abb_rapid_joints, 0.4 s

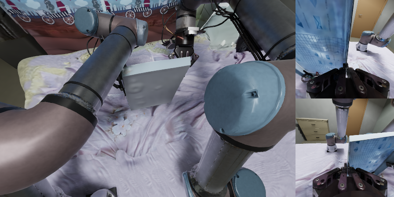R joints 83 -62 67 -42 -85 0, 453 -180 309, -78 19 -60, 19 98 5, 4. L joints 63 -59 72 -56 -115 -26, 446 78 251, -78 -7 -62, -15 99 7, 4. Camera 162 36 785, 40 -9 -91, -21 -98 0
T_ROB_R: MoveAbsJ [82.9,-62.4,67.3,-41.9,-84.9,0.3], vmax, fine, tool0;
T_ROB_R: g_MoveTo 3.6;
T_ROB_L: MoveAbsJ [63.2,-59.4,72.4,-55.6,-114.8,-25.5], vmax, fine, tool0;
T_ROB_L: g_MoveTo 3.6;

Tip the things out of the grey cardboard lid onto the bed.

T_ROB_R: MoveAbsJ [83.7,-51.9,54.3,-31.6,-85.0,1.2], vmax, fine, tool0;
T_ROB_R: g_MoveTo 0.2;
T_ROB_L: MoveAbsJ [65.0,-50.9,61.6,-44.4,-116.3,-21.3], vmax, fine, tool0;
T_ROB_L: g_MoveTo 0.2;
